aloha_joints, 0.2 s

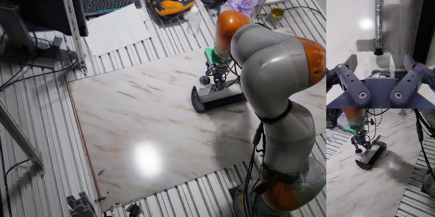R joints 12 39 -19 -90 15 54 80, 560 -15 58, 0 0 -100, -100 2 0, 88. Camera -84 563 1339, 40 -22 -89, -32 -94 9
[0.209, 0.680, -0.338, -1.571, 0.265, 0.941, 1.389, 0.99]

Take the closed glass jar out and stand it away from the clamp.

[0.257, 0.685, -0.334, -1.563, 0.261, 0.941, 1.441, 1.00]
